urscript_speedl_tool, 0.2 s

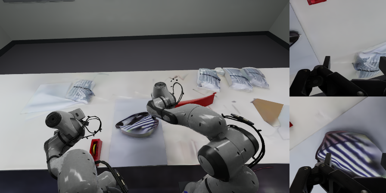R 87 888 559, 0 100 0, -51 0 -86, 89. L -468 789 446, -17 88 45, -97 -23 10, 89. Camera 1131, -1 76 65, 100 2 0

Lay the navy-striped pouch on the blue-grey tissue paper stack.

halt
